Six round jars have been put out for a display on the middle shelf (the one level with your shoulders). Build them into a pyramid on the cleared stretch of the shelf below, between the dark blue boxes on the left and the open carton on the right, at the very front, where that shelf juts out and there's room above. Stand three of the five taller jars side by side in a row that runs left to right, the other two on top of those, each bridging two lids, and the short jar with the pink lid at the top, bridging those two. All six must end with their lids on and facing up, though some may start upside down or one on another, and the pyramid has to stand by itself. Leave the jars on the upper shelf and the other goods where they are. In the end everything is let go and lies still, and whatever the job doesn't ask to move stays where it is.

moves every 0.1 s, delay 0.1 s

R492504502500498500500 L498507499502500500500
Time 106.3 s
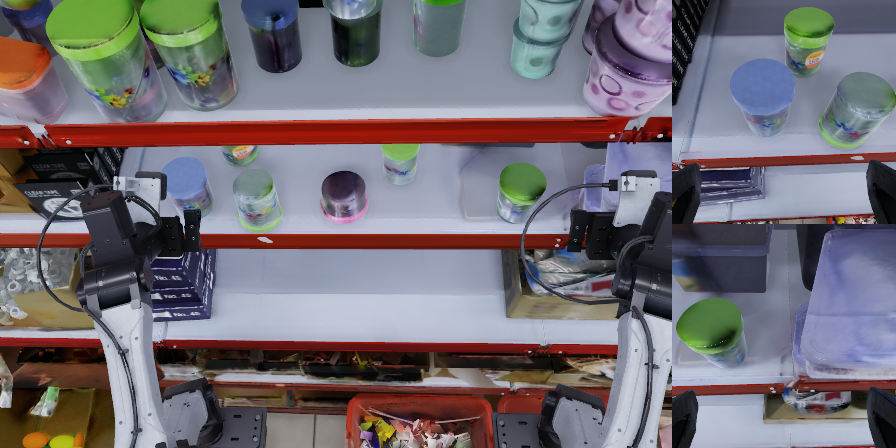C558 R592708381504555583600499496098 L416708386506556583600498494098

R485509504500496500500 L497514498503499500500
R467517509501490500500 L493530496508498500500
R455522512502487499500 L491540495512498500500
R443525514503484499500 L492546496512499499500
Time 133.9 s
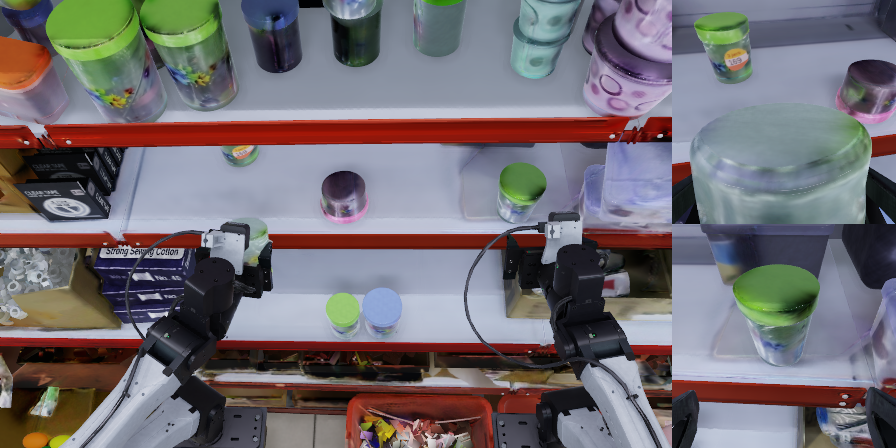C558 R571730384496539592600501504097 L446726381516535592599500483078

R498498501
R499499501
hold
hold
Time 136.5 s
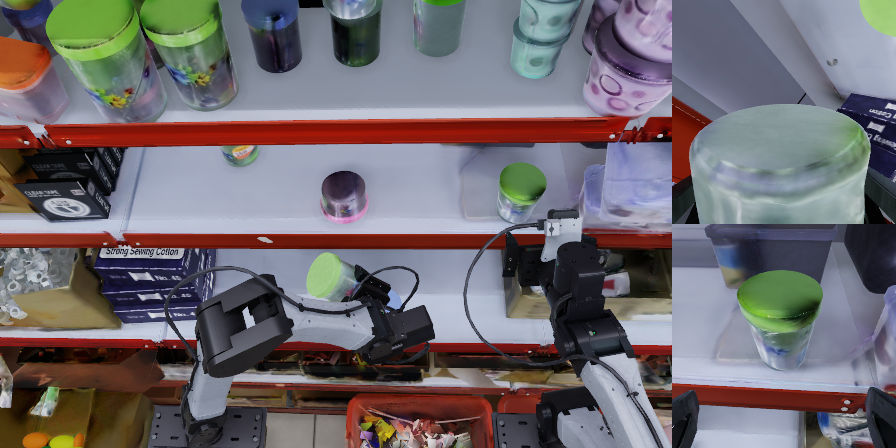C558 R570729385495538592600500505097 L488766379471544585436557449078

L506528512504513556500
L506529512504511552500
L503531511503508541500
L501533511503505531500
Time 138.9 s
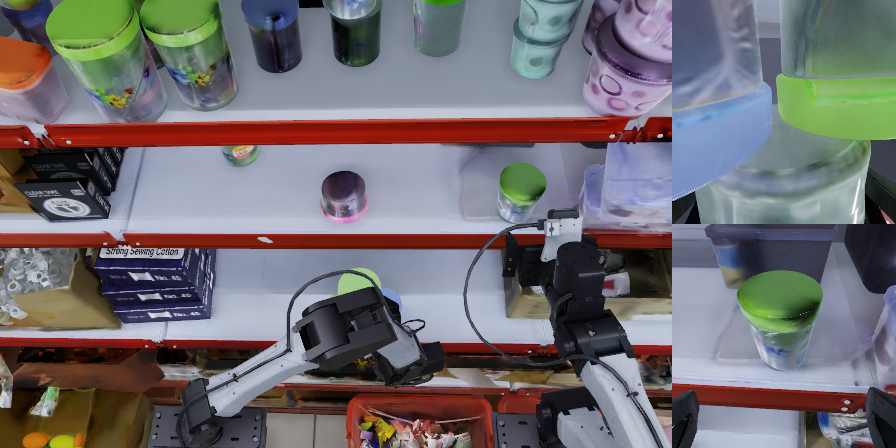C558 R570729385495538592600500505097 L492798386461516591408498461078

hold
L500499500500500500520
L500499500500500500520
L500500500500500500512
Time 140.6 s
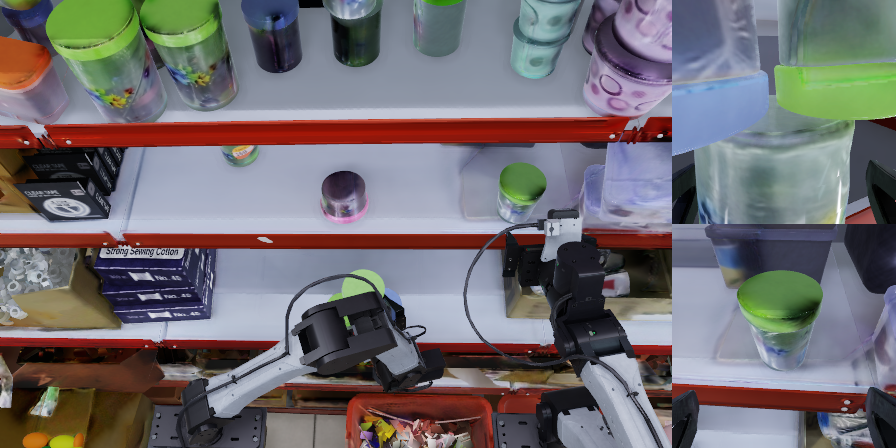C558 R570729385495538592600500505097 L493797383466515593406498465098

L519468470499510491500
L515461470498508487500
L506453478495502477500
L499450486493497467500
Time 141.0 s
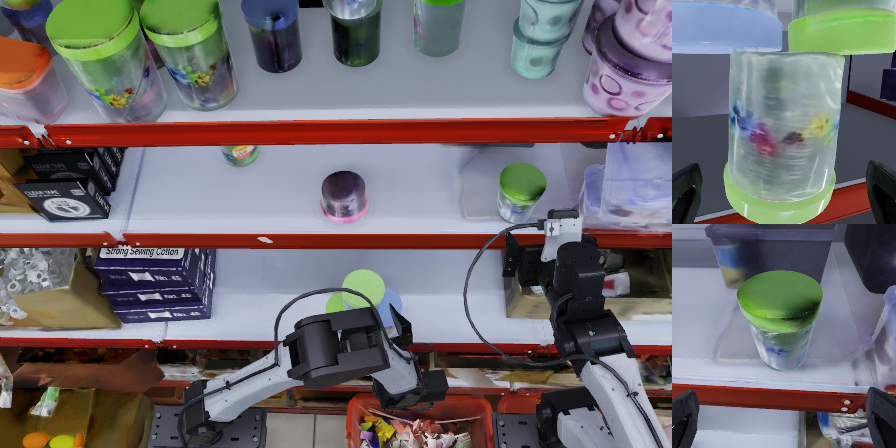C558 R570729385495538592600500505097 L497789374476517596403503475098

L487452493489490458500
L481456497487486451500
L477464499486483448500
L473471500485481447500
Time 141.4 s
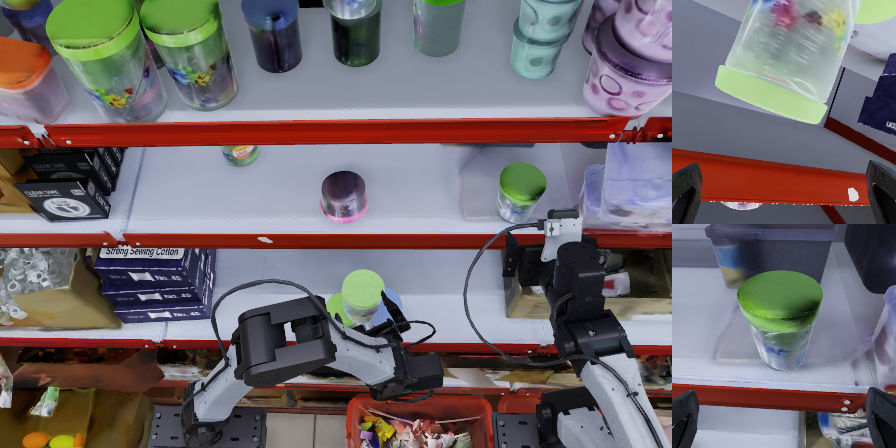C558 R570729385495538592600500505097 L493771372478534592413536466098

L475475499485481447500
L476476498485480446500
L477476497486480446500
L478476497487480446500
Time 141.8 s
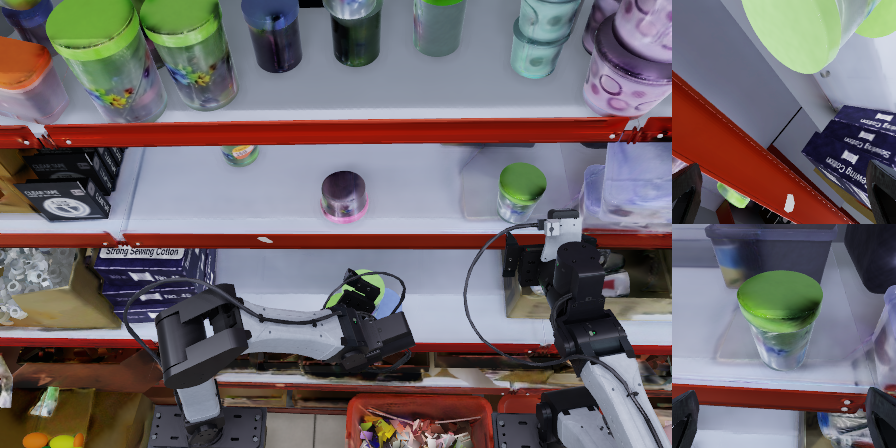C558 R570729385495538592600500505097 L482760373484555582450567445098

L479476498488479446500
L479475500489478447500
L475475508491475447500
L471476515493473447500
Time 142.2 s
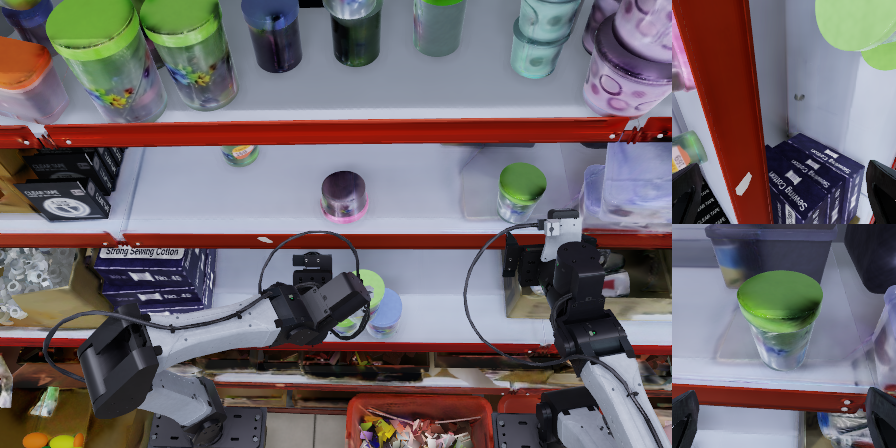C558 R570729385495538592600500505097 L471750376497567574504574433098

L466479527497469448500
L463481534500468449500
L461482539503469451500
L460482541506472453500
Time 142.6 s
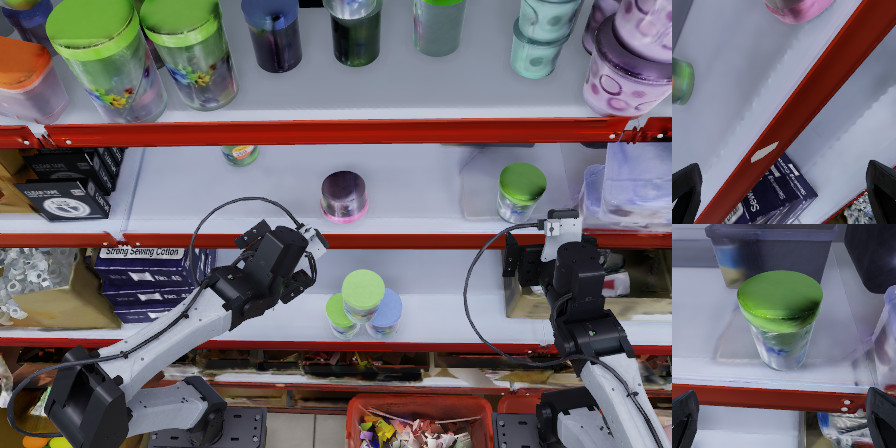C558 R570729385495538592600500505097 L456742389502565576563559449098

L461480542510476455500
L461480542513480456500
L467482542513486461500
L472487542512490465500
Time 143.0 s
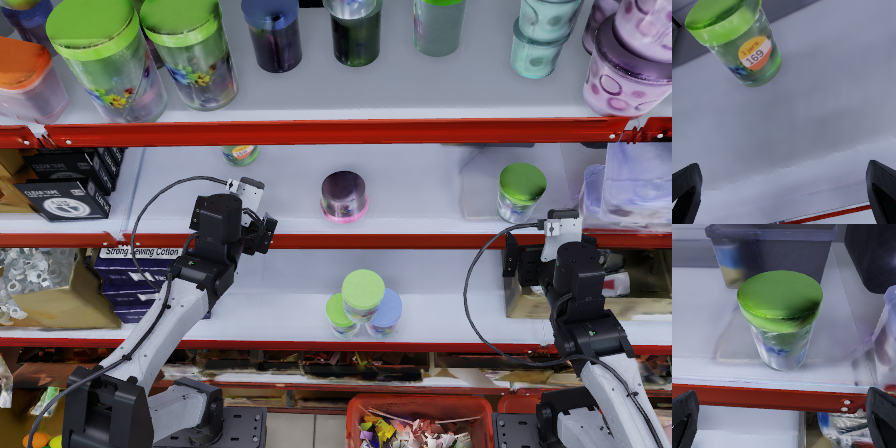C558 R570729385495538592600500505097 L437733406499549587595529485098

L485492540508496473500
L495491538506500479500
L505487531505503486500
L508478526506504491500
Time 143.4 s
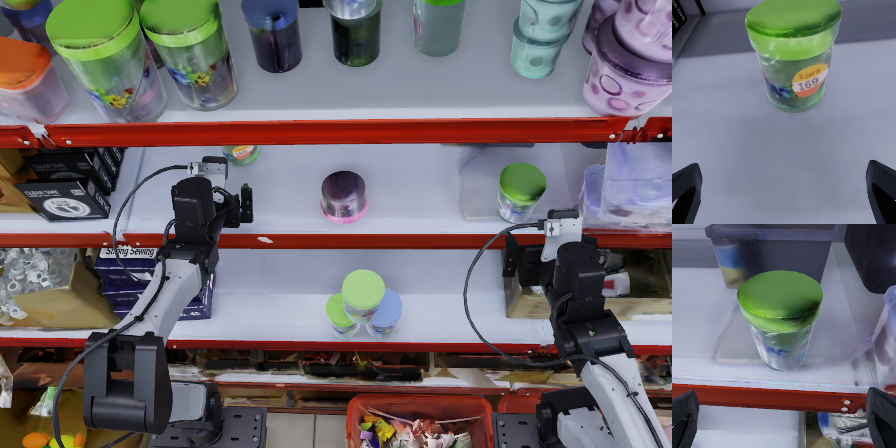C558 R570729385495538592600500505097 L428735419499544590600507497098

L509478516505504494500
L508480511505504495500
L507482507505503495500
L506483507505503496500
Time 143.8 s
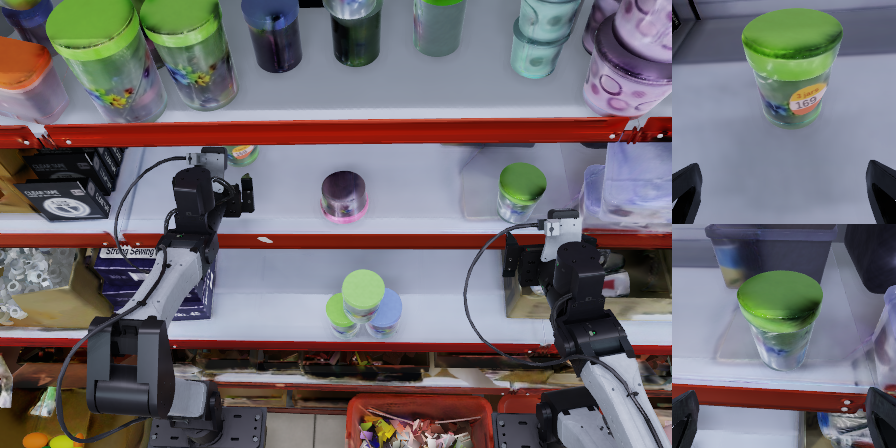C558 R570729385495538592600500505097 L429733423502543590600504496098

L506483506505503496500
L506484506504503496500
L505486505503502497500
L503491503502502498500
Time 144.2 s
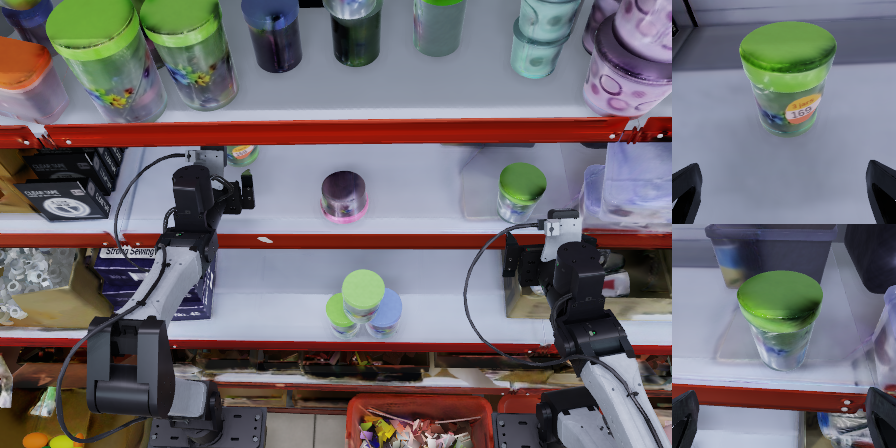C558 R570729385495538592600500505097 L430731424504540592600502495098

L502497501
hold
hold
hold
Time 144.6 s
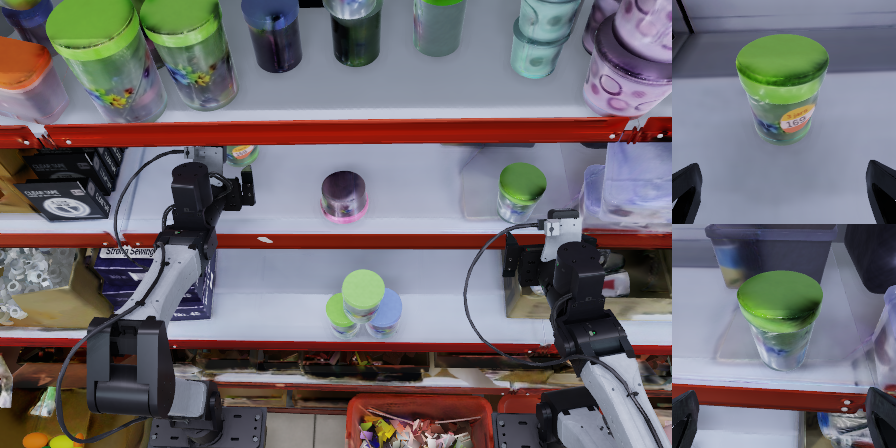C558 R570729385495538592600500505097 L430729424506539592600500494098

hold
L500503505
L500506510
L500513521498500500500
L501516530
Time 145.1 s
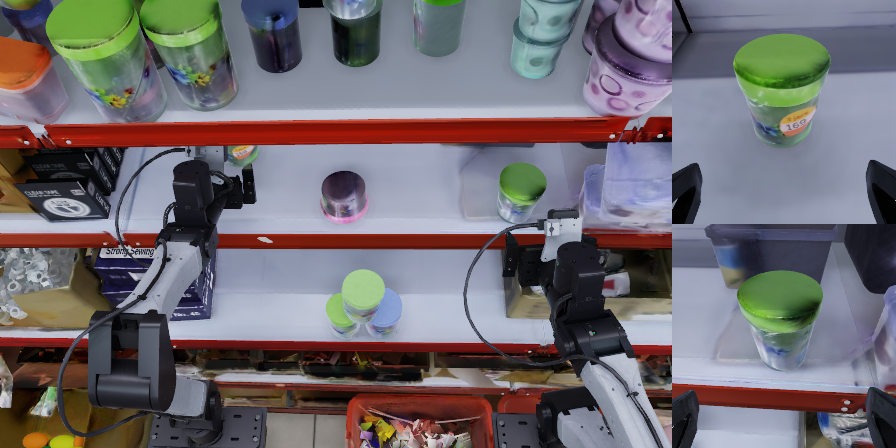C558 R570729385495538592600500505097 L431730427506539592600500494098

L501518538
L501519542498500500500
L500517542
L500513541
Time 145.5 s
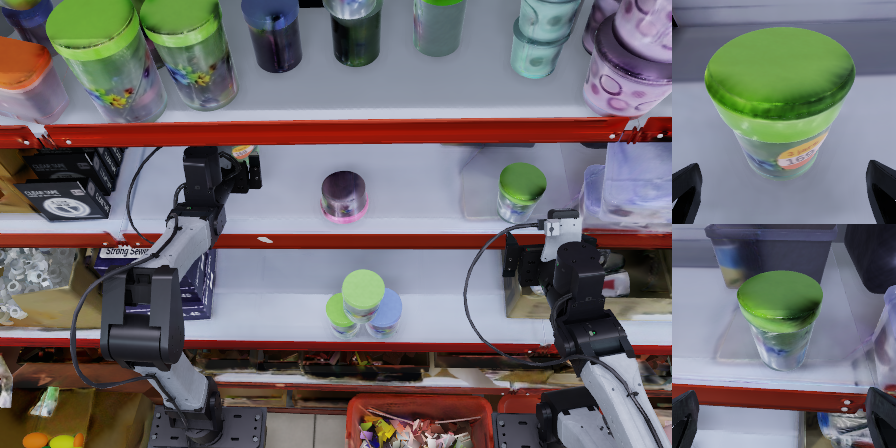C558 R570729385495538592600500505097 L432737440506542591600500493098

L500509533
L500506528
L500504518
L500502513
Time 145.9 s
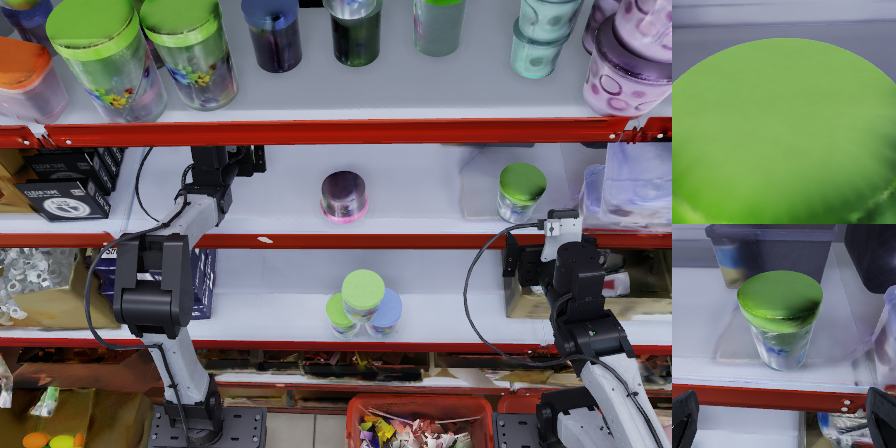C558 R570729385495538592600500505097 L432740451506542591600500493098

L500502506
L499502503
L499502501
L499502501
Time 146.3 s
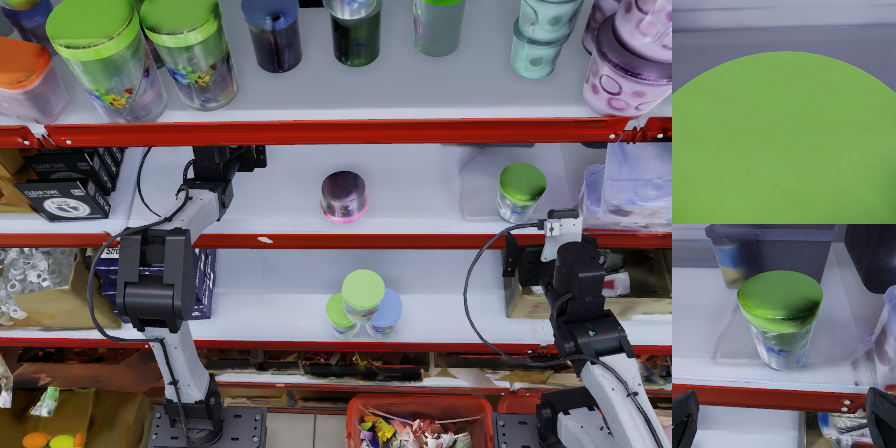C558 R570729385495538592600500505097 L432740454506541591600500493098

L499502501
L499503500
L499503500
L500502500
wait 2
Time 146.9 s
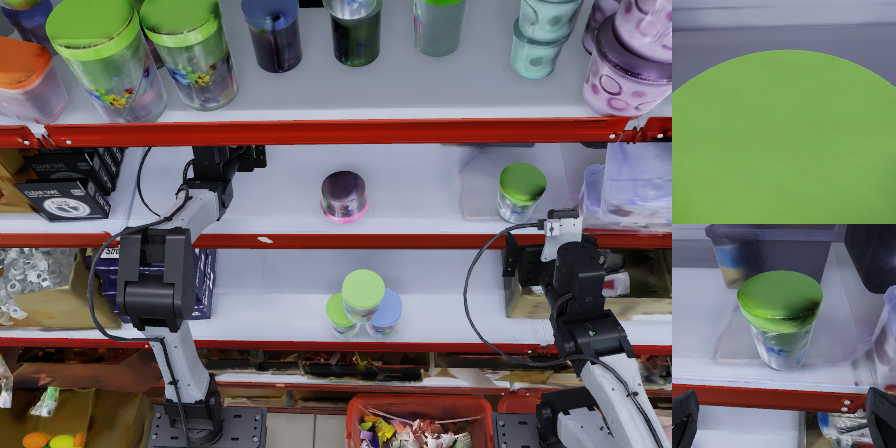C558 R570729385495538592600500505097 L432741454506542591600500494098

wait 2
R499504504499500500500 L500501500499499500494
R499509508498500499500 L500501499499499500494
R499514520 L500500500500500500488
R498518529 L500500500500500500488
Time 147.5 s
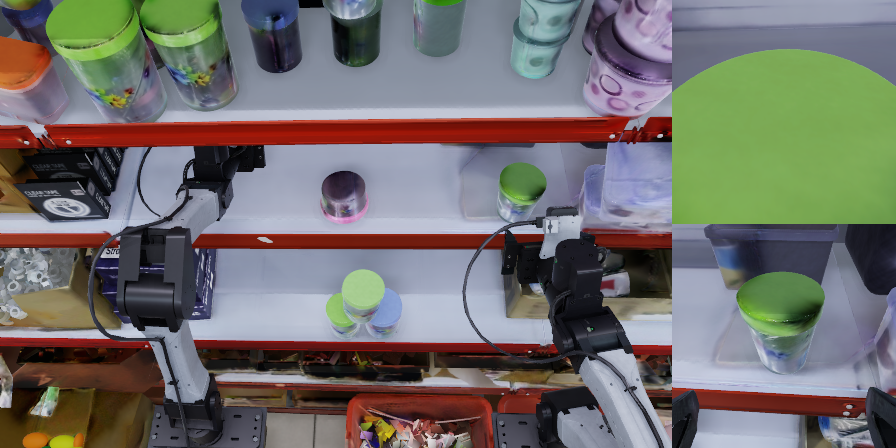C558 R570729387495538593600501505097 L432741454506542591600500494090

R497525536496499499500 L500500500499500500488
R498529539495499499500 L500500500500499500488
R498525539496499499500 L500496499501499500488
R498516538 L500493499501500500488
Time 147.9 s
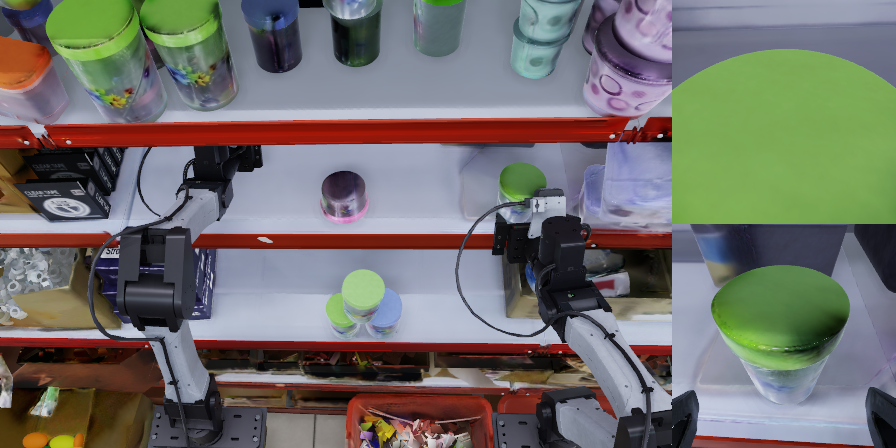C558 R569738401496541591600501504097 L432741454506542591600500494081

R498506534 L500487498502500500494
R498504528 L501481497503500500494
R499502519 L500479492502500500494
R500500513 L500478486501500500504
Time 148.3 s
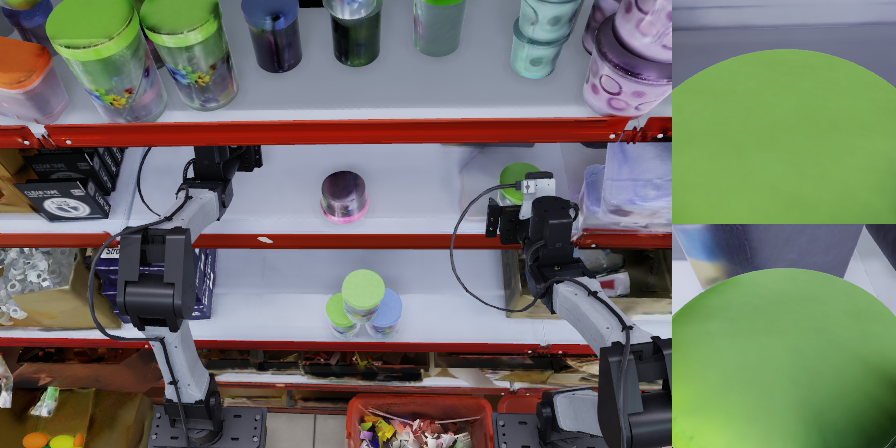C558 R568742412495542590600501505097 L432741454506542590600500494080

R501498507 L500478475
R501498504 L500479466
R501498503 L500483457502500500500
R501498503 L500487455
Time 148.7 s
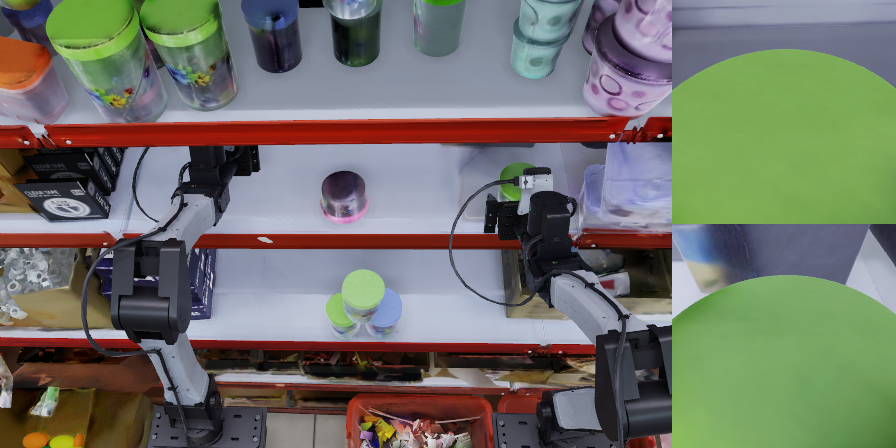C558 R568742413495542590600501505097 L432737447506543590600500494080

R501498502 L500489454
R502498502 L499491453
R501499502 L499492453
L499492453500499500500
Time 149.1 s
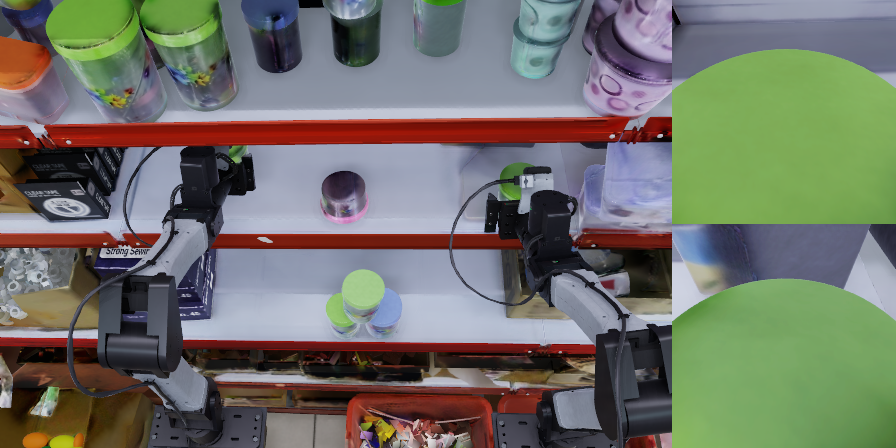C558 R568742414495542591600501505097 L431735434506543590600499494080

L500493453
L500493454
L501494453
L501496451
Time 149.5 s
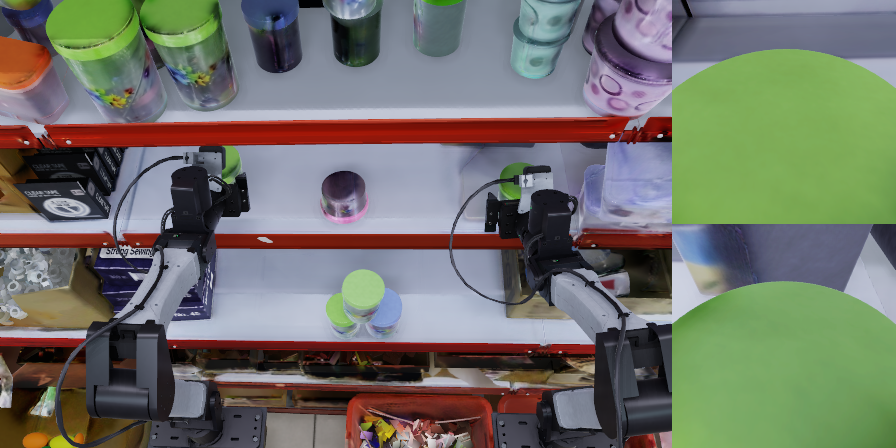C558 R568742414495542591600500506097 L430732420505543590600499494080

L500498446
L500499442
L501500440
L502501439
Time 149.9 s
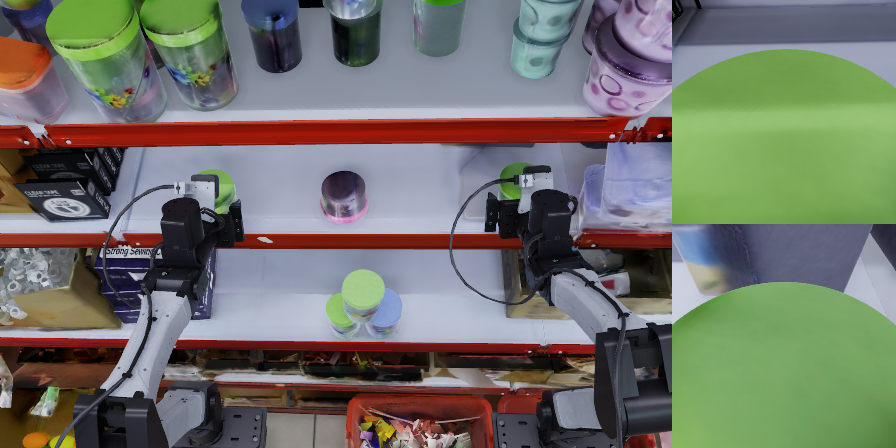C558 R568742414495542591600500506097 L429730402505543590600499494080

L514507448500504500500
L525512458498507499500
L545520474495512498500
L558526484492513497500
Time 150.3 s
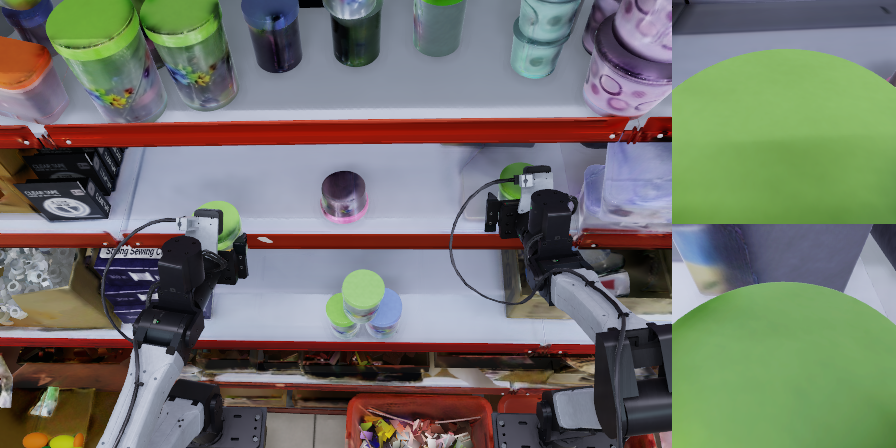C558 R568742414495542591600500506097 L436729386513543589599498486080

L566527491492512497500
L567528495492510498500
L567526497493506499500
L566524497494503500500
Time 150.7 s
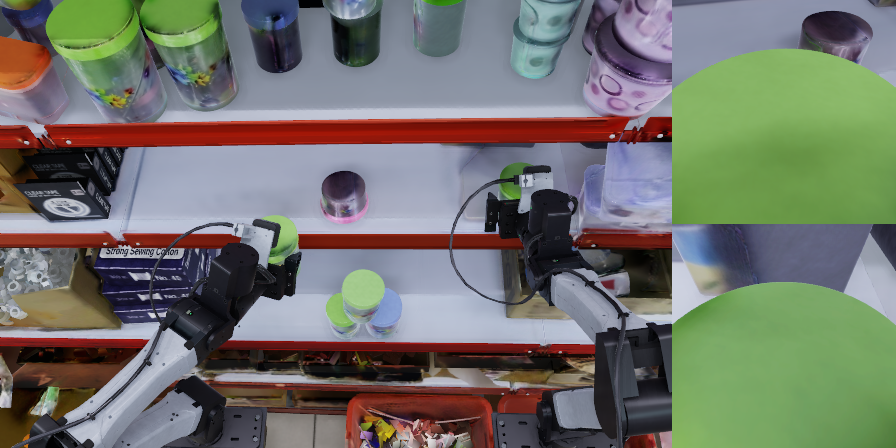C558 R568742414495542591600500506097 L461738382532552579594495466080

L567517498498500499500
L568511500501497498500
L568512500501494499500
L567514501502492500500
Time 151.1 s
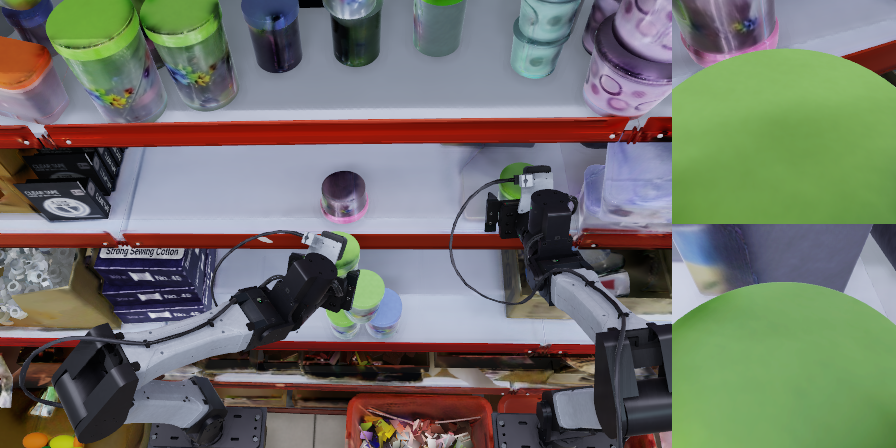C558 R568742414495542591600500506097 L487748379536559572591495459080

L565519503504489499500
L562524503506486499500
L555536505508482500500
L550542506510479499500
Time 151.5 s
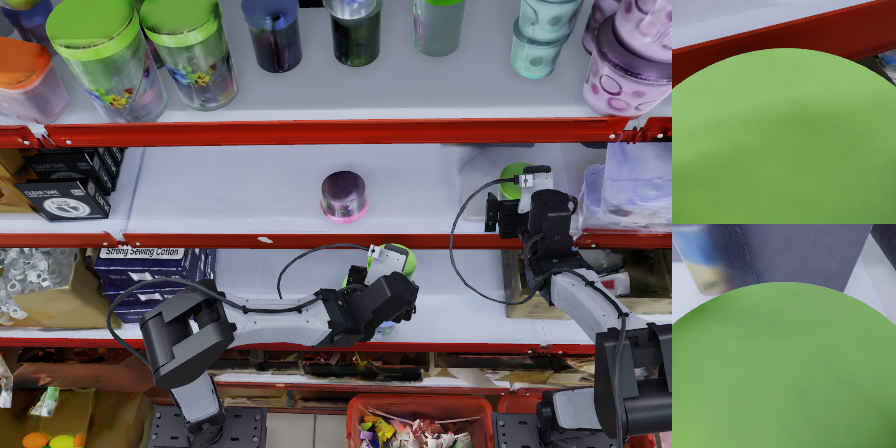C558 R568742414495542591600500506097 L512760378529560574593499464080

L544547508513477498500
L542547508516476497500
L534547508517478496500
L526546508518481496500
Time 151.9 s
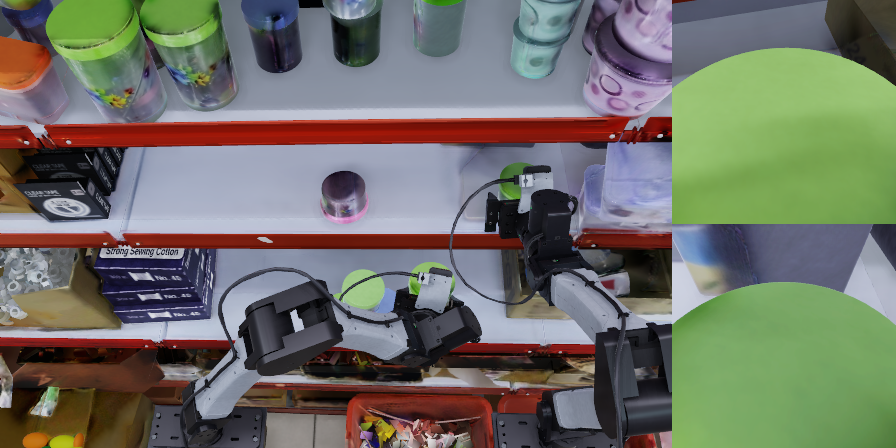C558 R568742414495542591600500506097 L530781380514554583598504481080

L509546510515485497500
L498547511511488498500
L491544511508491499500
L489542511506493499500
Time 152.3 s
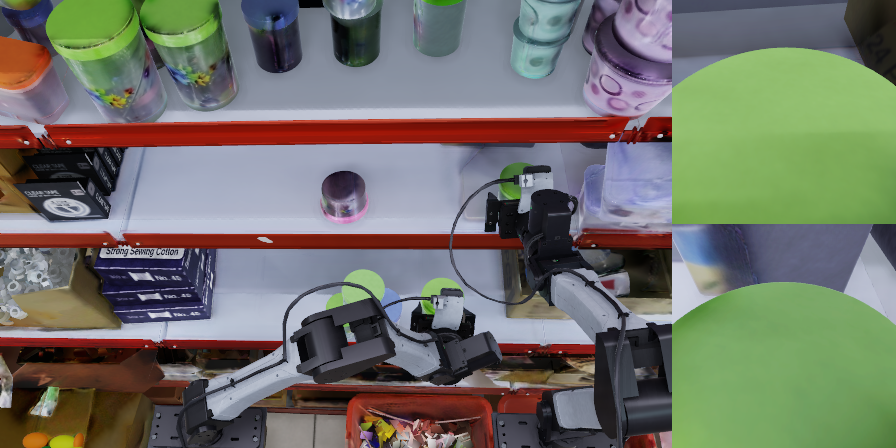C558 R568742414495542591600500506097 L535802382504545589600503494080

L489533510505494499500
L487527511504494500500
L488518510504495500500
L490513509504496500500
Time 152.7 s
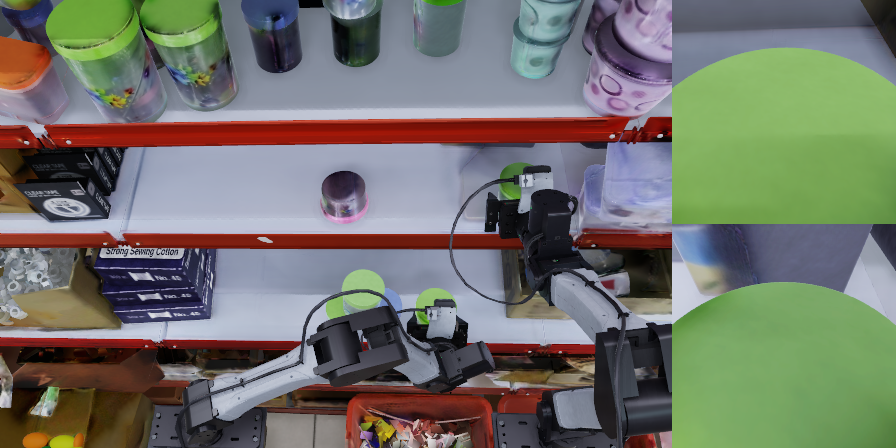C558 R568742414495542591600500506097 L533815384501545590600502498080

L490510507504497501500
L490509507504497501500
L490506506504497502500
L491504505504498502500
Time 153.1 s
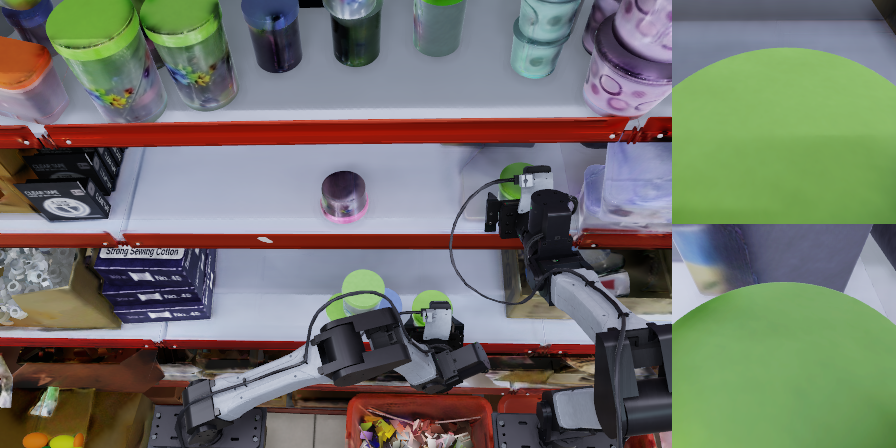C558 R568742414495542591600500506097 L532820385501544590600500499080

L493499505504498502500
L492499504503498503500
L492499504503498504500
L492499504503498504500
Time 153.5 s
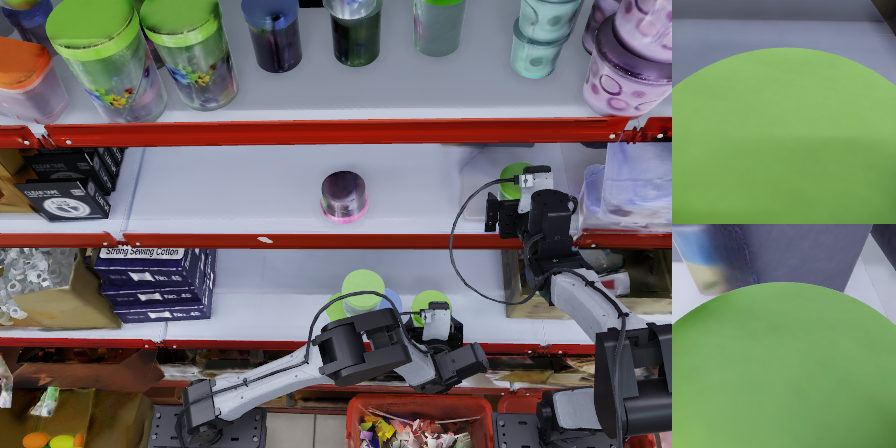C558 R568742414495542591600500506097 L532821385501543590600498500080

L492499504503498504500
L493499503502498504500
L495499502502499503500
L498498500
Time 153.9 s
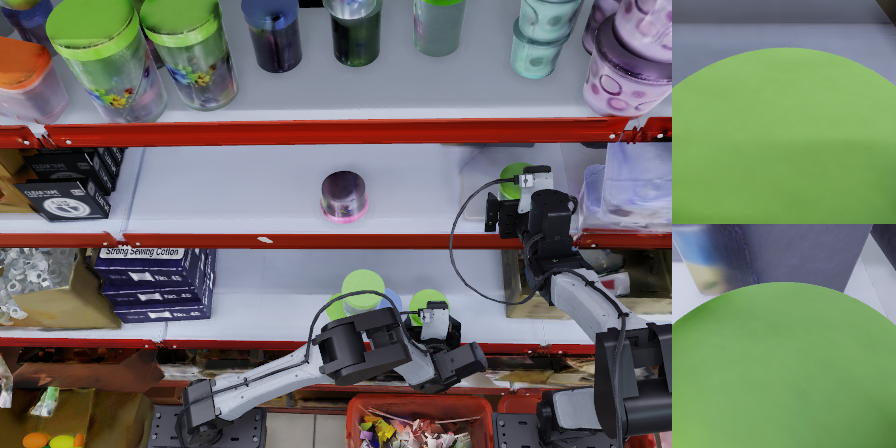C558 R568742414495542591600500506097 L530821386499542591600501501080

hold
hold
hold
hold
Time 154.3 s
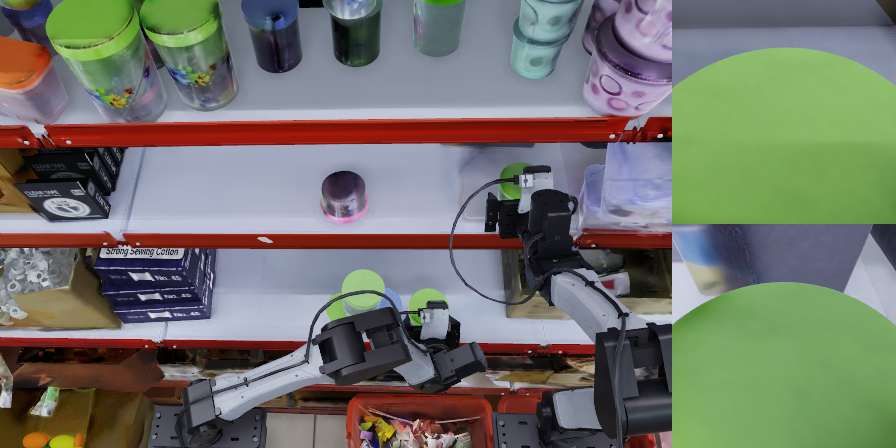C558 R568742414495542591600500506097 L530820386498541591600502502081

R500500500499500500494 L500501499499500500514
R500500500499500500494 L500501499499500500513
R500500500499500500488 L500501499499500499508
R500502499499500500488
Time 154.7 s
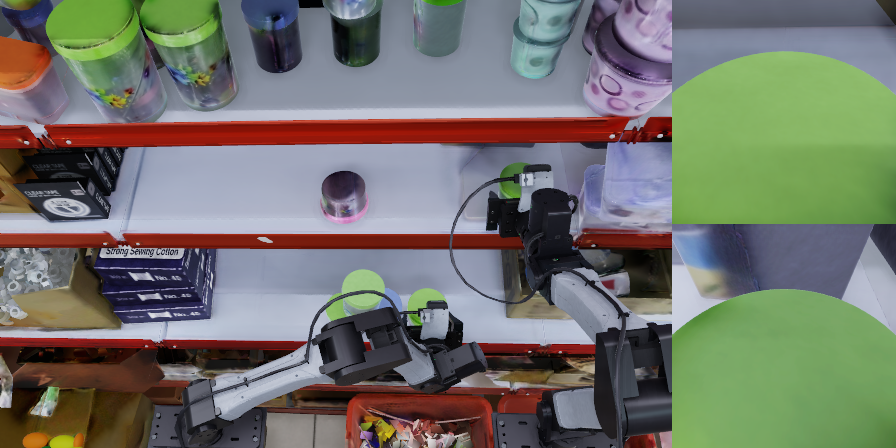C558 R568741415495542591600500506090 L530820386498541591600502502093

R500502499499500500488
R500502499499500500488
R500501499499500500488
R500501499500500500488
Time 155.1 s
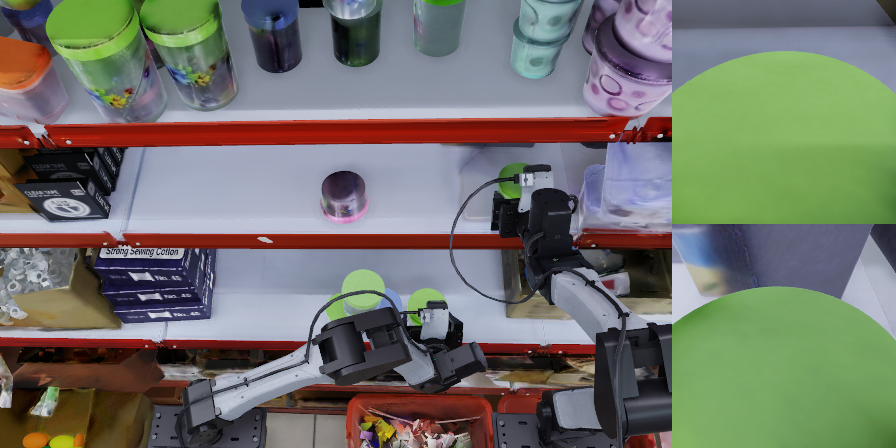C558 R568742414495542591600500506075 L530820386498541591600502502093

R500501499500500500494
R500501499500500500494
R500501499500500500494
R500501499500500500504
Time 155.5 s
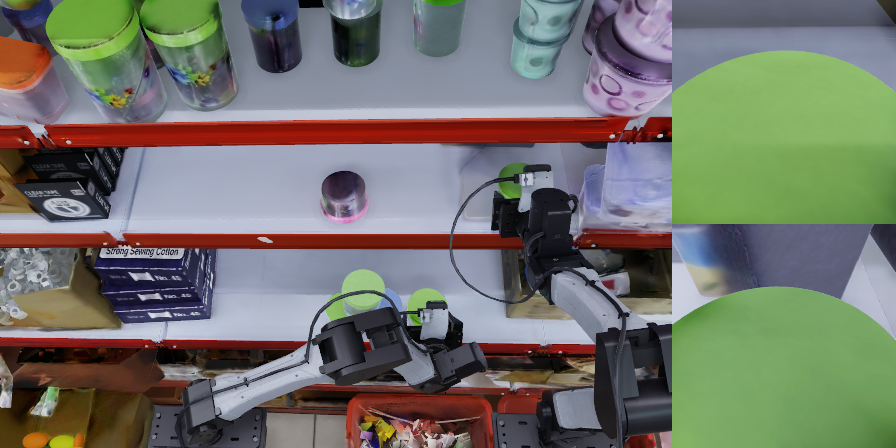C558 R568742414495542590600500506074 L530820386498541591600502502093

L501500498500501501500
L501500497
L502500493499502503500
R500500499 L502501490499503504500
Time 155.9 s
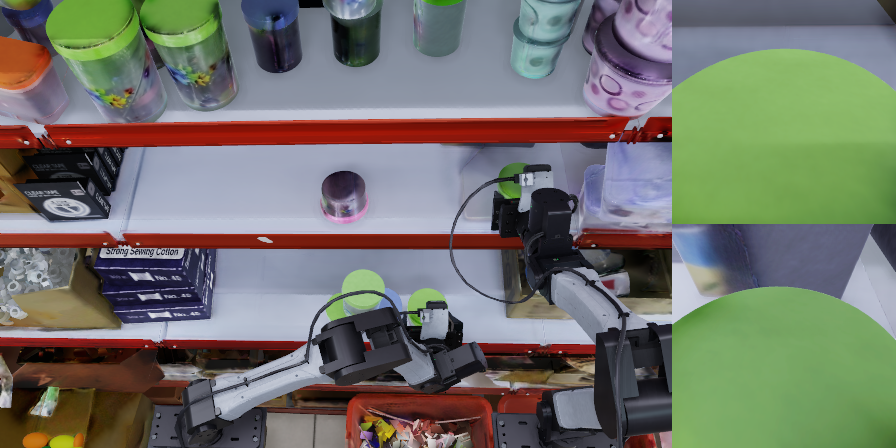C558 R568742414495542590600500506074 L530821386498541591600502502093

R500497499 L505498485499504504500
R500494499 L509495478498506505500
R500488496 L511490471497508506500
R500482495 L512484469497509505500
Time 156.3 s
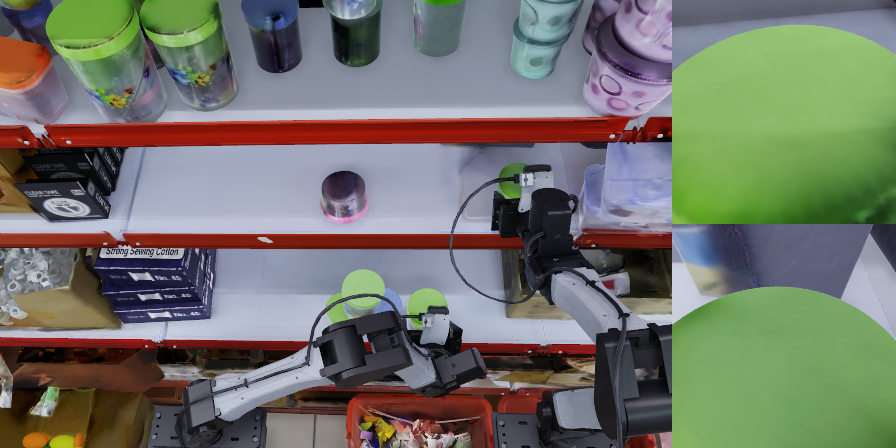C558 R568742414495543590600500505074 L529822382497543590600509498093

R500478488 L511467472496509501500
R500475483 L512451475496509498500
R501471473504500501500 L509431482496508494506
R501474466503500501500 L506421487497509492506
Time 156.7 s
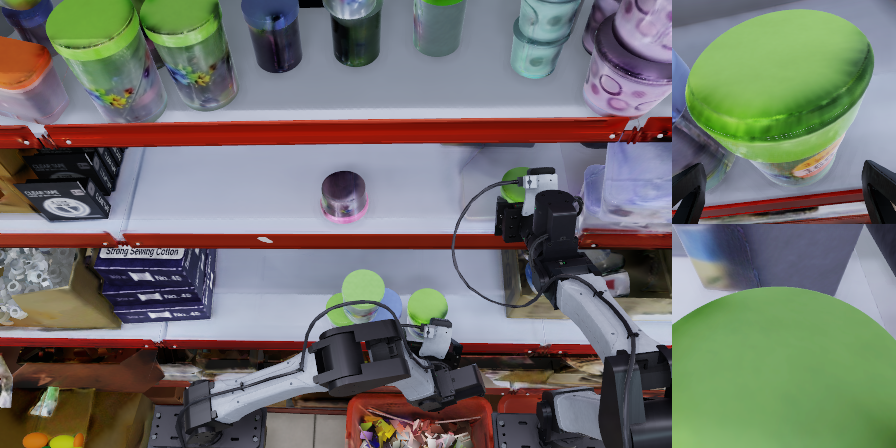C558 R569738409495545589600500505074 L528816374502548588598514490094

R502480457 L498414493497510493500
R503487451502500500500 L494413496497512493500
R497494449503499499500 L484416498496515495500
R492497450504499499500 L477420499494518496500
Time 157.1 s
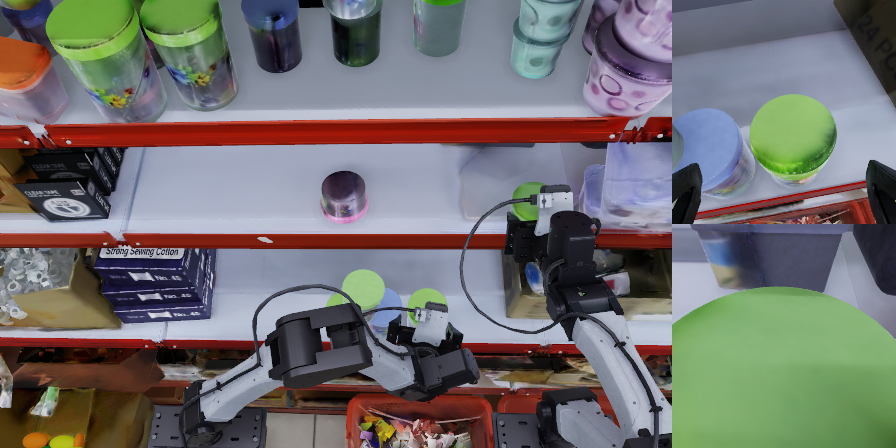C558 R569731394494543590600501506074 L525790371514551585598505481098

R481502459504498499500 L467426502494521499500
R474504469505498500500 L464430501494524498500
R477505482505499500500 L461436502496524499500
R486509491503503500500 L459442503498523499500
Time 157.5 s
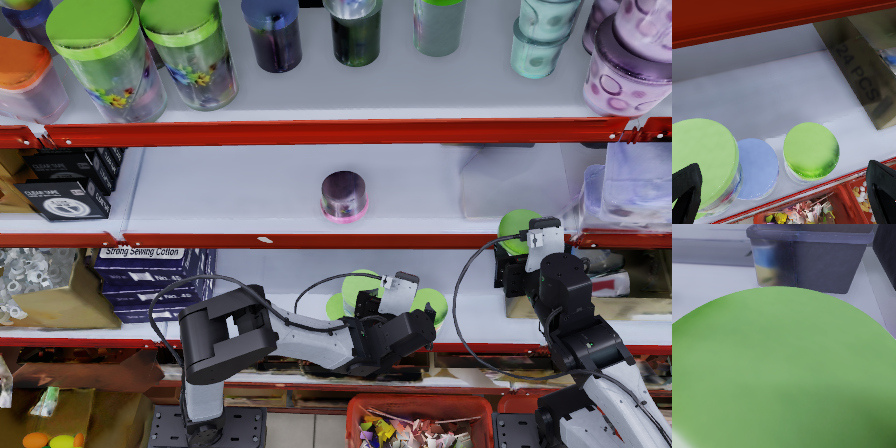C558 R560729380486537592599501515074 L512765373530555578594498466098

R497506497502505499500 L453451507501519500500
R502503499501505499500 L448456510503516500500
R505503500501504499500 L445459513506512500500
R503503500 L444459515508510500500
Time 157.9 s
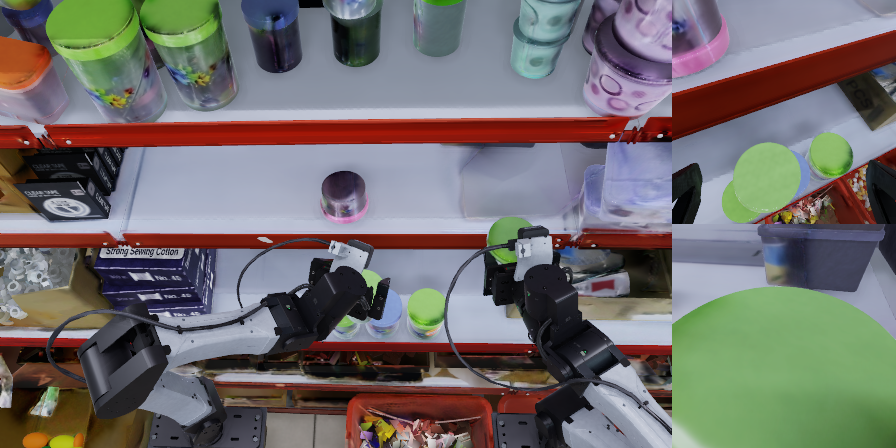C558 R557730378487535593599501514074 L493747378540554574590494456098

R502503500 L450461516510508501500
R501502500 L456464518510507502500
L475474519508507503500
L490480521507507503500
